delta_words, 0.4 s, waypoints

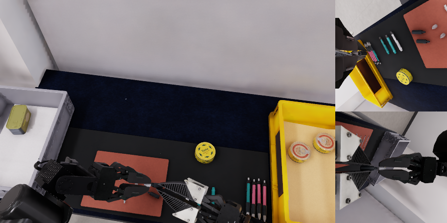R -13 806 279, -88 11 46, 32 -57 75, 12. L -60 778 278, 75 65 16, 25 -49 84, 9. Camera 1001, 0 83 55, 100 0 0

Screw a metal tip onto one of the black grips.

R down 1 away 1 tipaway 0 close 12 L right 4 down 4 away 2 tipaway 0 close 9
